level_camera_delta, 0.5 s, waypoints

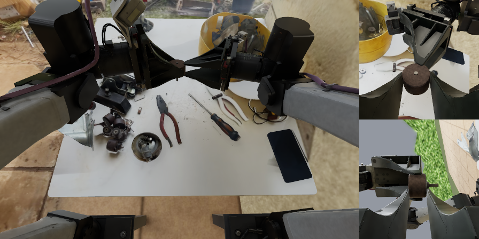R 24 316 279, -96 9 27, 0 96 -29, 24. L -9 307 275, 95 9 30, 31 -26 -91, 37. Camera 559, 0 90 43, 100 0 0

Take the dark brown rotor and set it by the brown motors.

R500501500500501500522 L499504501499499500463
